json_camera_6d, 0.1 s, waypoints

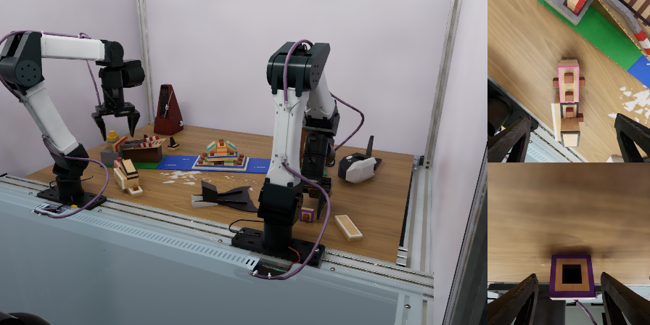R 154 122 989, -17 97 -15, 95 12 -30, 54. L -378 -84 1210, 0 93 37, 87 -19 46, 75. Camera 503, 0 -93 -37
{"right": {"position": [0.154, 0.122, 0.989], "rotation": [0.280, 0.189, 0.941, 0.945, 0.117, -0.305], "gripper": 0.054}, "left": {"position": [-0.378, -0.084, 1.210], "rotation": [-0.498, -0.322, 0.805, 0.867, -0.186, 0.463], "gripper": 0.075}}

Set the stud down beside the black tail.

{"right": {"position": [0.157, 0.125, 0.997], "rotation": [0.287, 0.156, 0.945, 0.945, 0.117, -0.306], "gripper": 0.054}, "left": {"position": [-0.377, -0.084, 1.210], "rotation": [-0.504, -0.313, 0.805, 0.864, -0.191, 0.467], "gripper": 0.076}}
